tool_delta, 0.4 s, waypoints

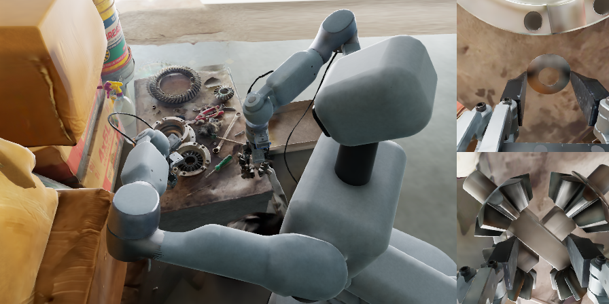R 100 954 677, 2 100 -1, -99 2 -15, 44. L -228 972 599, -1 99 17, 77 12 -63, 42. Camera 1016, 0 79 61, 100 0 0

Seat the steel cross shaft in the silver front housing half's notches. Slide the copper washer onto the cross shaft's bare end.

R499504474498499500456 L502509476513513494493
